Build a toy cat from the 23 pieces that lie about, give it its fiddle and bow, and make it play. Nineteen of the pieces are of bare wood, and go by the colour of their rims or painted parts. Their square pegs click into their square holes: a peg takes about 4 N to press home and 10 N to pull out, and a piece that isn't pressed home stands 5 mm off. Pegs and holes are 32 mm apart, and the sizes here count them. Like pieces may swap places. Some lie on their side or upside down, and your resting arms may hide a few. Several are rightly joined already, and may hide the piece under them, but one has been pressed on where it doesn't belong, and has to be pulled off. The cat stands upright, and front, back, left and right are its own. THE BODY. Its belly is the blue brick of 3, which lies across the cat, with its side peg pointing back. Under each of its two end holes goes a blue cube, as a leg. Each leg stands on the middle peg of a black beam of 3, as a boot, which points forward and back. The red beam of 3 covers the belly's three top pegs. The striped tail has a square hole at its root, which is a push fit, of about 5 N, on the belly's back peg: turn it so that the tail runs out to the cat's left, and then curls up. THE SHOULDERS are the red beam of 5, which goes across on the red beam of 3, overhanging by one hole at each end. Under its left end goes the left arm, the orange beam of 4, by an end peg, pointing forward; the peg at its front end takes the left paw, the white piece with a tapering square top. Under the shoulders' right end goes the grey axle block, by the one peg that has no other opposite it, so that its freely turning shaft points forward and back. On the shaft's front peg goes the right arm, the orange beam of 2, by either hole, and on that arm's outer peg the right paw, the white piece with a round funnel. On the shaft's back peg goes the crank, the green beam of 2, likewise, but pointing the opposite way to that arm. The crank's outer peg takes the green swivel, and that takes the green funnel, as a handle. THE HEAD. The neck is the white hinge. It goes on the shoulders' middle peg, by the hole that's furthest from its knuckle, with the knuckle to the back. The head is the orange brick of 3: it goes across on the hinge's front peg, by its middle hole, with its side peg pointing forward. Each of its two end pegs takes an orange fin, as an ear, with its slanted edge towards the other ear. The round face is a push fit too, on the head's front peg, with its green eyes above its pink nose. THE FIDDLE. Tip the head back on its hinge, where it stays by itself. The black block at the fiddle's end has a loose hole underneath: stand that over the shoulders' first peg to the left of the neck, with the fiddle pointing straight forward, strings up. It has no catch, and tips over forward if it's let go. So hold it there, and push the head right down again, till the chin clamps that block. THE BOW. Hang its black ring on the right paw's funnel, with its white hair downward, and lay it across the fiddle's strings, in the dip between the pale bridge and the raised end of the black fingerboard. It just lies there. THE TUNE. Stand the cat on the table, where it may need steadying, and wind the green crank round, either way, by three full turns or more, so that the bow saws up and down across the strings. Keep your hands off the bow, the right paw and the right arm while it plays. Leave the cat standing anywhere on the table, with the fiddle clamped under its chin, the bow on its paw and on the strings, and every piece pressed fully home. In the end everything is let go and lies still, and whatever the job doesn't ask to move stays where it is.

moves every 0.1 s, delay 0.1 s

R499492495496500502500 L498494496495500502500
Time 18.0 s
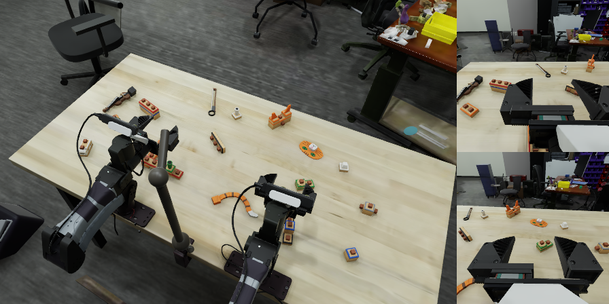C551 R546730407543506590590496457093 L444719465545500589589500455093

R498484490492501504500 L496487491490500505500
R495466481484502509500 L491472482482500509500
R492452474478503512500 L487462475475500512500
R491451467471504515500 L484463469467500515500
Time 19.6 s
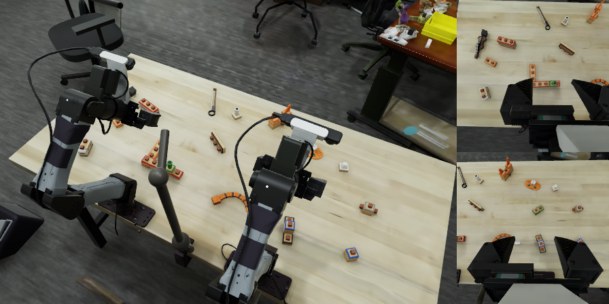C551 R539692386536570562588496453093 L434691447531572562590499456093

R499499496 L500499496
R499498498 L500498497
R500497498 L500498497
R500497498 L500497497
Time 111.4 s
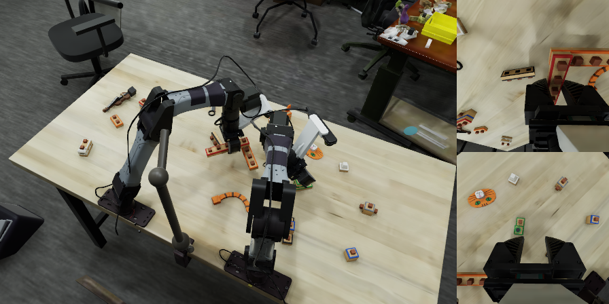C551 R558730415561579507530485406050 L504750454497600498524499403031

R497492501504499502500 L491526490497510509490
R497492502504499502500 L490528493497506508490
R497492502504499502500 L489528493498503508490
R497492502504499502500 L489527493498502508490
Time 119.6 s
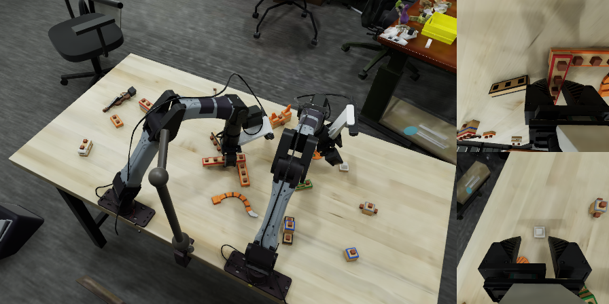C551 R599747452571570490484502401065 L500764451487599496516498401031

R502519492493501499500 L504503502
R502520492493501499500 L504503502
R502519492493501499500 L504503502
R502519492493501499500 L504503502
R502519492493501499500 L504503502
R502519492493501499500 L504503502
R502519492493501499500 L504503502
R501517493494500499500 L504503502
R501511494496500499500 L504503502
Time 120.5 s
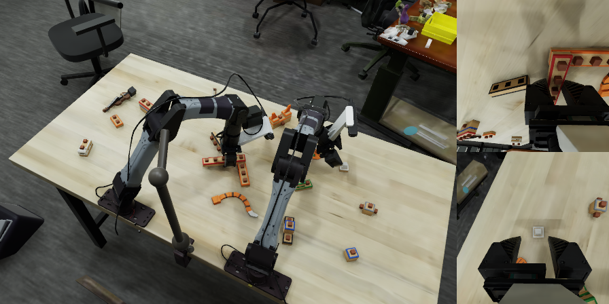C551 R600750451571570488484499401065 L500764451487599496516498401031

R501503497 L504503502
R502498500 L504503502
L504503502
L504503502
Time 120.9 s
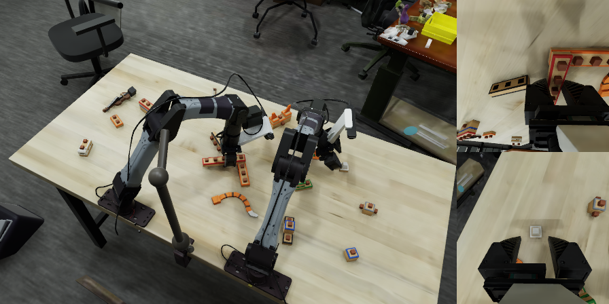C551 R600752450571569486484497401065 L500764451487599496516498401031

L504503502
R504506499 L504503502
R508513498 L504503502
R511518497 L504503502
R512521498 L504503502
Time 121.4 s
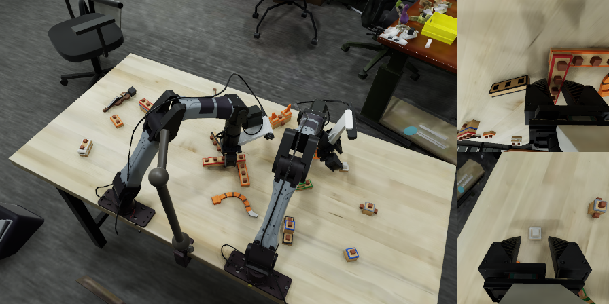C551 R601754449571569486484497401065 L500764451487599496516498401031

R510520500 L504503502
R508519502 L504503502
R507516504 L504503502
R506514504 L504503502
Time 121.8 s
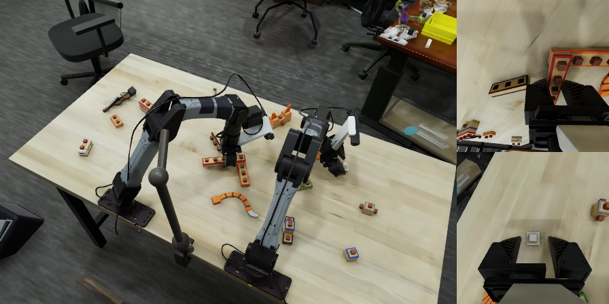C551 R605760447571568485483496402065 L500764451487599496516498401031

R505513503 L504503502
R503512502 L504503502
R501509502 L504503502
R500507503 L504503502
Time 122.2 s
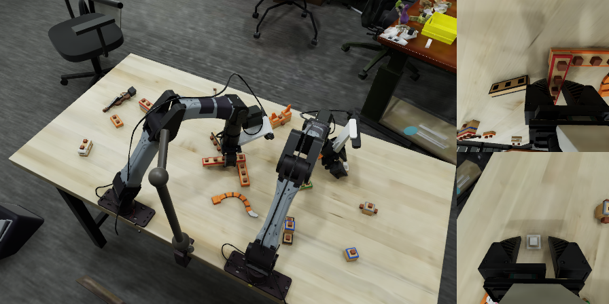C551 R607762447572568485483496402065 L500764451487599496516498401031

R499505503 L504503502
R498505503 L504503502
R498505502 L504503502
R498505502 L504503502
R498505502 L504503502
R498505502 L504503502
R498505502 L504503502
R498505502 L504503502
R498505502 L504503502
R498505502 L504503502
R498505502 L504503502
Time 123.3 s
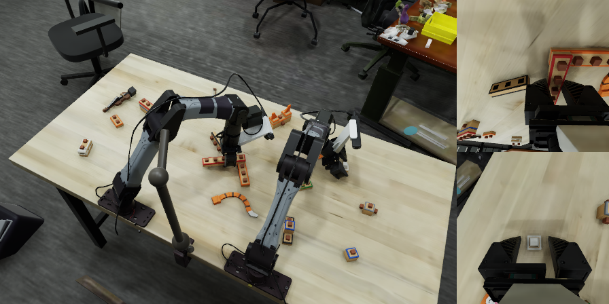C551 R607763448572568485483496401065 L500764451487599496516498401031

R498503502 L504503502
R498502502 L504503502
R498502502 L504503502
R498502502 L504503502
R498502502 L504503502
R498501502 L504503502
R498501502 L504503502
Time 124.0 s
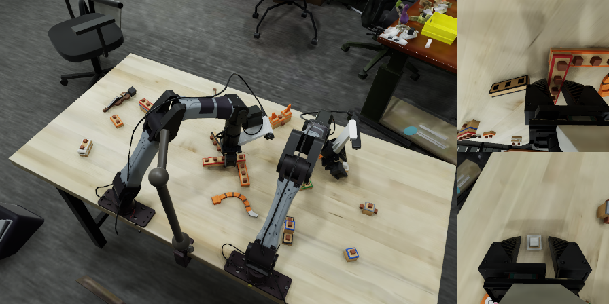C551 R607764448572568485484496401065 L500764451487599496516498401031

R498501501 L504503502
L504503502
L504503502
R499500501500500501460 L504503502
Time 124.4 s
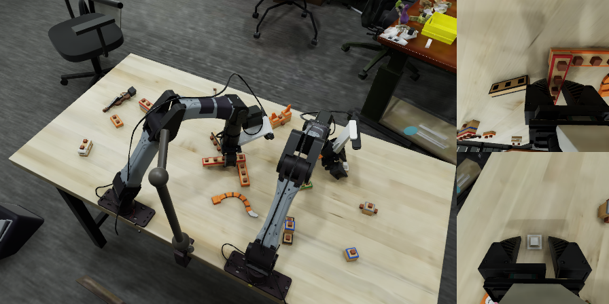C551 R607764448572568486484496401065 L500764451487599496516498401031

R499501501500500501460 L504503502
R499500501500500501460 L504503502
R499500500500500500470 L504503502
R499500500500500500470 L504503502
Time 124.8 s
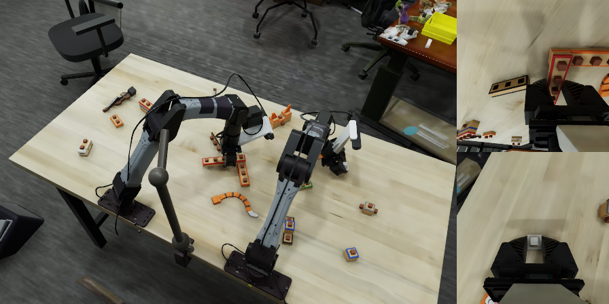C551 R607764448571568486484496401031 L500764451487599496516498401031

R499500500500500500470 L504503502
L504503502
L504503502
L504503502
L504503502
L504503502
L504503502
L504503502
L504503502
R500490500 L504503502
R500479499 L504503502
R493463492502496504490 L504503502
R487447485504491507490 L504503502
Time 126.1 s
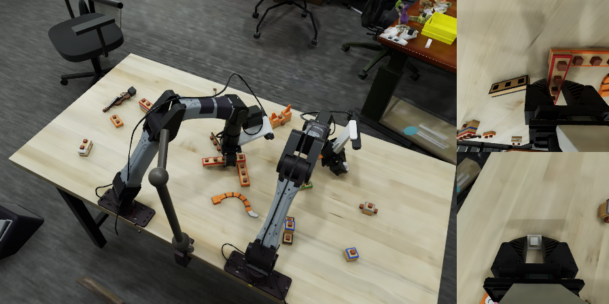C551 R606764448571569485484496401030 L500764451487599496516498401031

R474436470506485510490 L504503502
R467429459509481511490 L504503502
R456437457510475512490 L504503502
R448448462510470512490 L504503502
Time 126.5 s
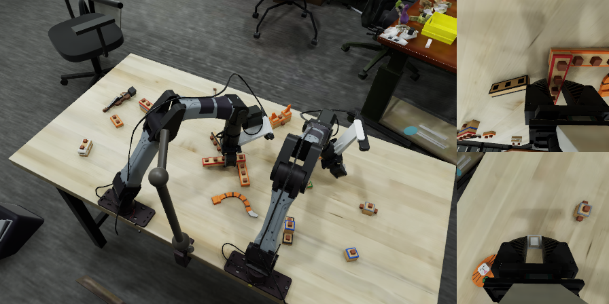C551 R597749434564577495496497400030 L500764451487599496516498401031

R437464474510462513490 L504503502
R429473481510457513490 L504503502
R425481490510453511490 L504503502
R423484495511451508490 L504503502
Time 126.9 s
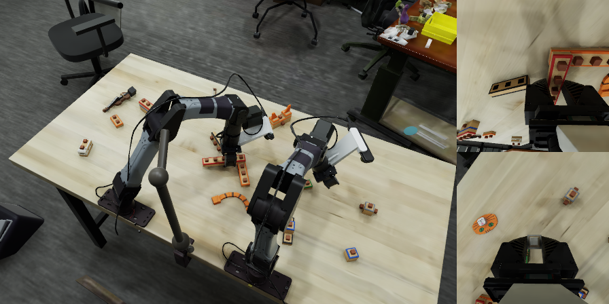C551 R575738418548585524533508406030 L500764451487599496516498401031

R421489499511449505490 L504503502
R420491502512448503490 L504503502
R419491508513448498490 L504503501
R419491513514448495490 L504503502
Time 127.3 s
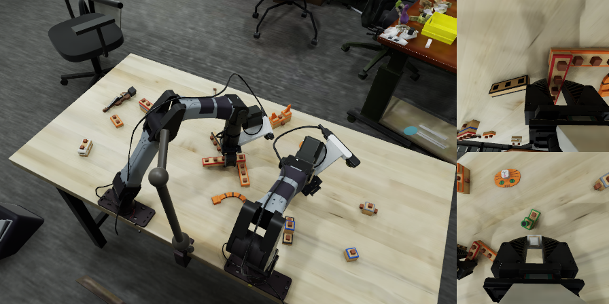C551 R556738413529584545566516427030 L500764451487599496515498401031

R421491520515450490490 L504503502
R426489526517452486490 L504503502
R430490535517456483490 L504503502
R435491541518460481490 L504503502
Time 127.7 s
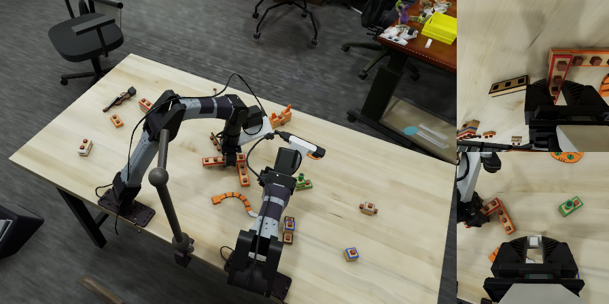C551 R528743415505579561596513475030 L500764451487599496515498401031

R446493543518468482490 L504503502
R456496542518475484490 L504503502
R476500535516486489490 L504503502
R490501529514493494490 L504503501
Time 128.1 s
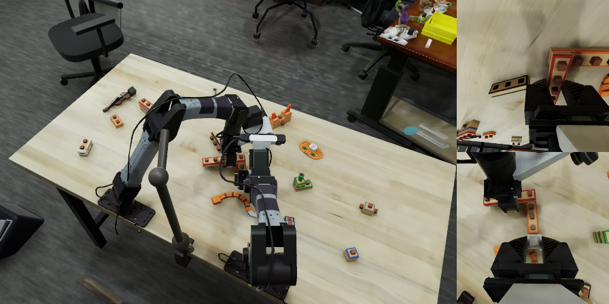C551 R513749421495575565600501506030 L500764451487599496515498401031

R498498524513498497490 L504503502
R499495522512499499490 L504503502
R498491520511499500490 L504503502
R497490518510498500490 L504503502
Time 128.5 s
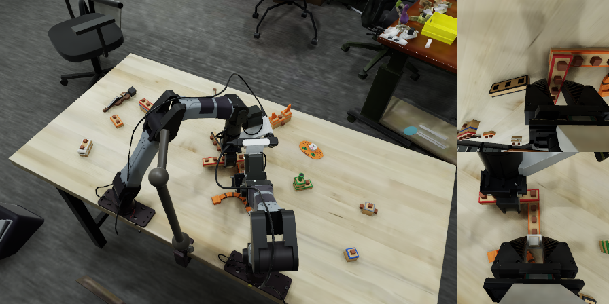C551 R513755424496574567600497509030 L500764451487599496515498401031

R497487516510498500490 L504503502
R497485514509498500490 L504503502
R497484512508498500490 L504503502
R498484512508499500490 L504503502
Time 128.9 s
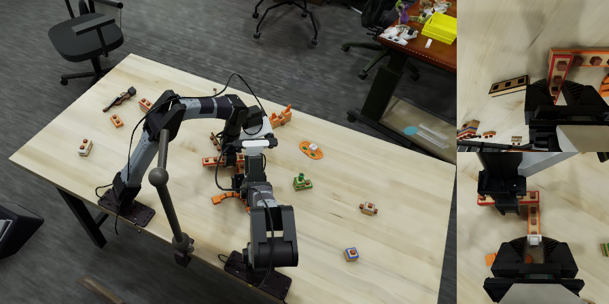C551 R513756425496572569600496509030 L500764451487599496515498401031

R498485511507499500490 L504503502
R497485510507499501490 L504503502
R497486510506498501490 L504503502
R497486510506498501490 L504503502
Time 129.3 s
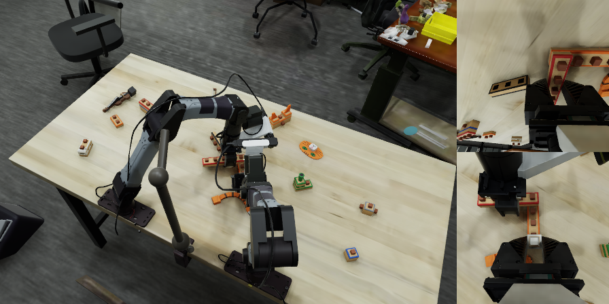C551 R513756426497572570600496509030 L500764451487599496515498401031

R497486510506498501490 L504503502
R496485510507498501490 L504503502
R496485510507498501490 L504503502
R496486509506499501490 L504503502
R497487508505499501490 L504503502
R497488507505499501490 L504503502
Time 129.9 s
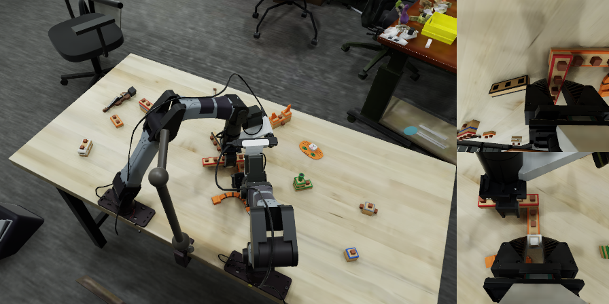C551 R513755426497571571600496509030 L500764451487599496515498401031

R498488507505499501490 L504503502
R497488507505499501490 L504503502
R498488507505499501490 L504503502
R497488507505499501490 L504503502
R498488507505499501490 L504503502
R497488507505499501490 L504503502
R498488507505499501490 L504503502
R497488507505499501490 L504503502
R497488507505499501490 L504503502
R497488507505499501490 L504503502
R498488507505499501490 L504503501
R498488507505499501490 L504503502
R498489507505499500490 L504503502
R497489506504499500490 L504503502
R498489506504499500490 L504503502
R498490505504499501490 L504503502
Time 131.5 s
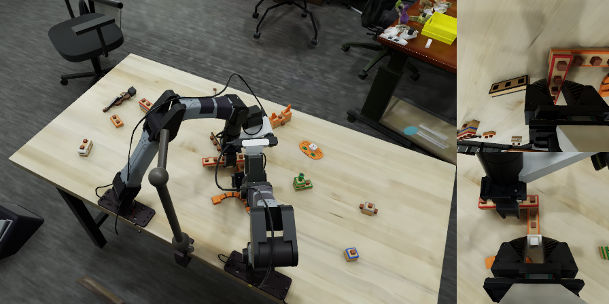C551 R513755427496570571600496509030 L500764451487599496515498401031

R498490505504499501490 L504503502
R498490505504499501490 L504503502
R497490505504499500490 L504503502
R497490505504499500490 L504503502
R498490505504499501490 L504503502
R498490505504499501490 L504503502
R498490505504499501490 L504503501
R497492508503498501490 L504503502
R496494510503497501490 L504503502
R496496511503497502490 L504503502
R496496511503497502490 L504503502
R497494511504498502490 L504503502
R496495509504498501490 L504503502
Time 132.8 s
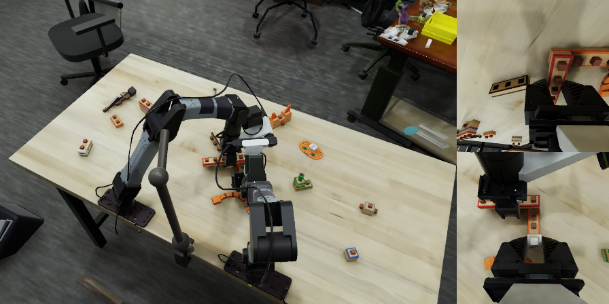C551 R512757428495570571599496510030 L500764451487599496515498401031

R497495507503498501490 L504503502
R497495505503498501490 L504503502
R497495504502498501490 L504503502
R497495504 L504503502
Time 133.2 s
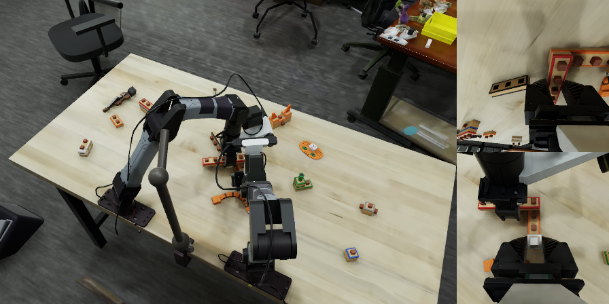C551 R512757429494570572599496511031 L500764451487599496515498401031

R497495504 L504503502
R497495504 L504503502
R498495504 L504503502
R498495504 L504503502
R498495504 L504503502
R498495504 L504503502
R498495504 L504503502
R498495504 L504503502
R498495504 L504503502
R498495504 L504503502
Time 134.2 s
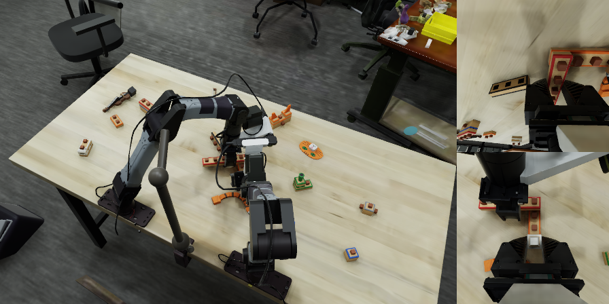C551 R512757429494570572599497512031 L500764451487599496515498401031

R499495503 L504503502
R500495503 L504503502
R500495503 L504503502
R500496503 L504503502
R500495503 L504503502
R500496503 L504503502
R500496503 L504503502
R500496503 L504503502
R500496503 L504503502
R500496503 L504503502
R500496503 L504503502
R500496503 L504503502
R501497503 L504503502
R501497503500501500490 L504503502
R501497503 L504503502
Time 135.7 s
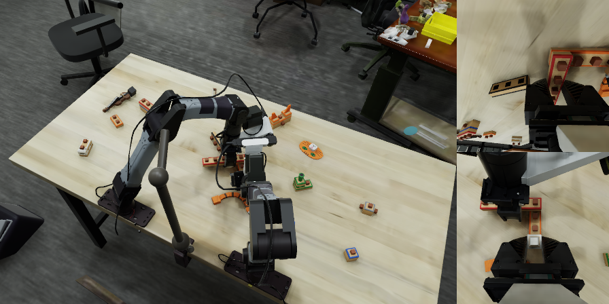C551 R512756429493569572599497512031 L500764451487599496515498401031

R501497502 L504503502
L504503502
L504503502
L504503502
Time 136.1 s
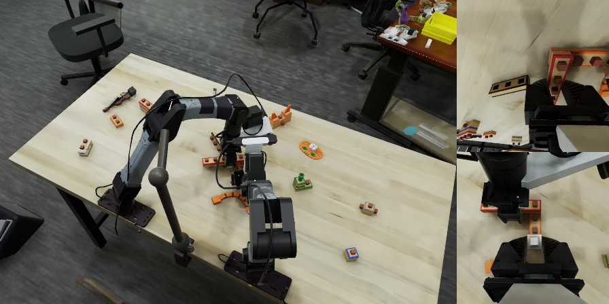C551 R512755430493569572599497512031 L500764451487599496515498401031

L504503502
L504503502
L504503502
R501501499 L504503502
L504503502
L504503502
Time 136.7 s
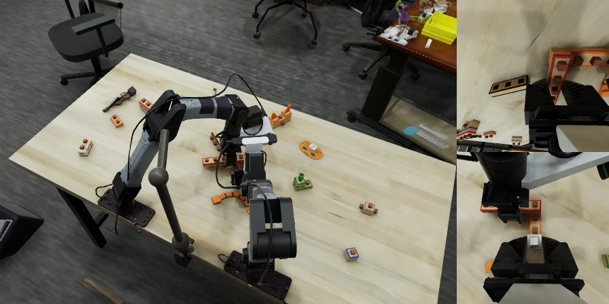C551 R512755430493569572599497512031 L500764451487599496515498401031

L504503502
R501502500 L504503502
R501503500 L504503502
R501504499499501500490 L504503502
R501505499 L504503502
R501506499498500500490 L504503502
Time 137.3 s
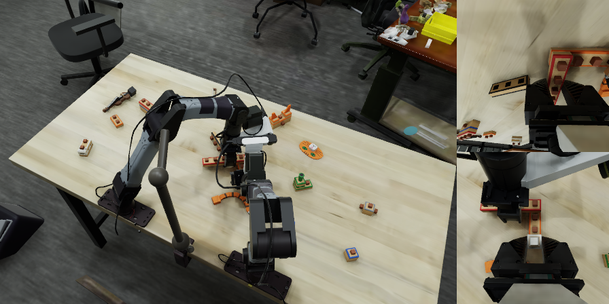C551 R512756430493569572599497512031 L500764451487599496515498401031

R500508499 L504503502
R500508500498500500490 L504503502
R500508500498500500490 L504503502
R500506500 L504503502
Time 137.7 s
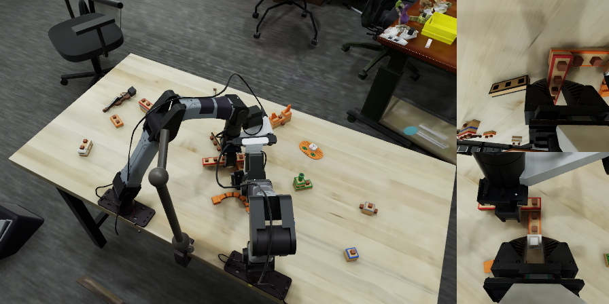C551 R512758430493571570599497512031 L500764451487599496515498401031

R500504500 L504503502
R501502500 L504503502
R501502500 L504503502
R501502500 L504503502
R501502500 L504503502
R501502500 L504503502
R501502500 L504503502
L504503502
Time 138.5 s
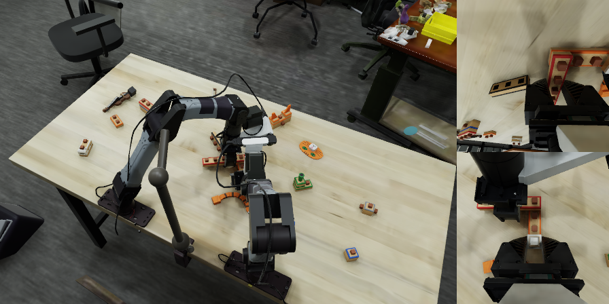C551 R512758430493572570599498512031 L500764451487599497515499401031

L504503502
L503503502
L503502502
R500510492497500500490 L503503503
R501519485495500500490 L503503503
R501530475491500500490 L504502502
R502540465488500500490 L503503502
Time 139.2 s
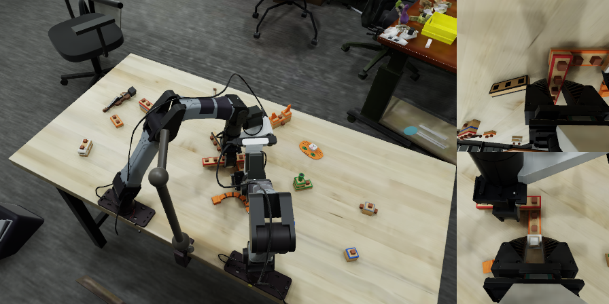C551 R512759429493571570599498512031 L500764451487599497515499401031

R502550453481500499490 L504503502
R502560441473500499490 L503503502
R503566430468500498490 L503502503
R503573420463500498490 L503502503
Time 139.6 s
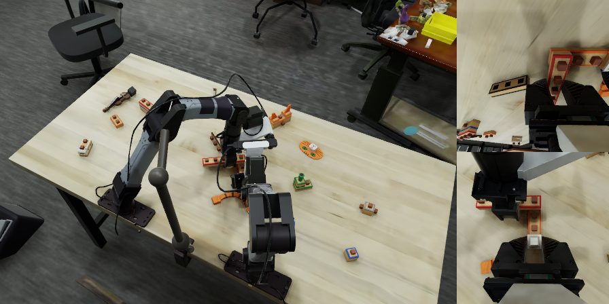C551 R512760429493569572599498512030 L500764451487599497515499401031

R503571420463500498490 L503502503
R503570421463500498490 L503503503
R503568421464501498490 L503503503
R504568422464501498490 L503503503
R504568422464500498490 L503502503
R504568422464500498490 L503502503
R503568421464500498490 L503503503
R503568421464500498490 L503503503
R503568421464501498490 L503503503
R504568421464501498490 L503503503
R502546447476500499490 L502502502
R501523471487500500490 L501501501500500499490
R500511487494500500490
R499498502501500501490 L500500500
R499500501501500501521 L500500500500500500521
R499500500500500501521 L500500500500500500521
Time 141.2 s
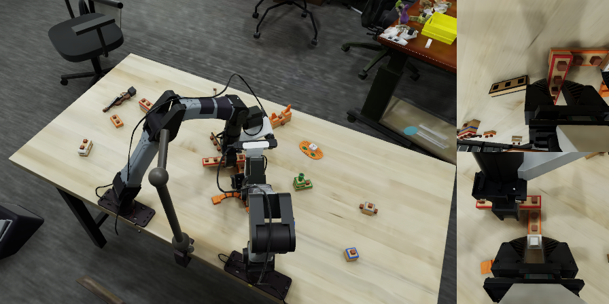C551 R512760429493569572599498512031 L500764451487599497515499401032

R500500500500500500519 L500500500500500500519
L498499499
L497499498
L497499498
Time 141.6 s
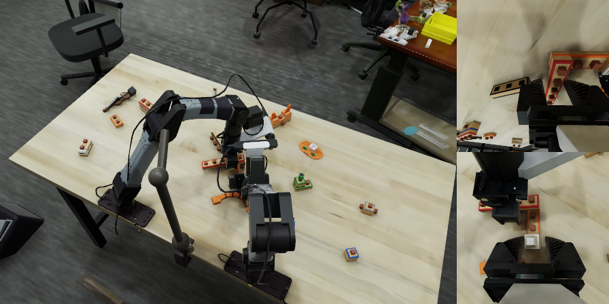C551 R512760429493569572599498512050 L501764451488599498515499401051

L497499498
L498489499
L498479499
L490463501503498500500
L482450504506496498500
L457445507510490496500
L438440510515484494500
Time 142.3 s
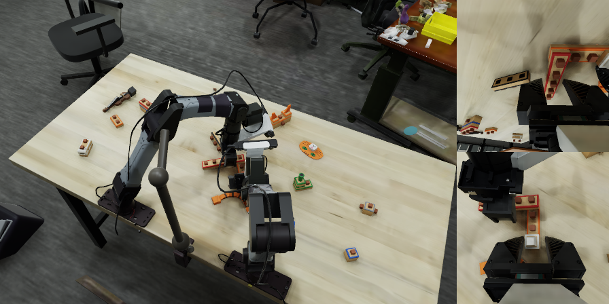C551 R512760429493569572599498512050 L498758451488599499516501401051

L425443516518478492500
L428447525520474490500
L431453530521470488500
L432456530521467487500
